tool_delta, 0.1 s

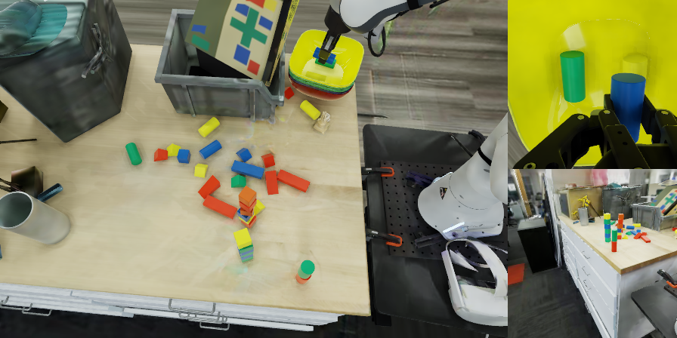R 199 690 718, -12 99 5, -43 -1 -90, 29. Camera 824, 0 89 46, 100 0 0

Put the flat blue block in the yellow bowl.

R495486526500497494471
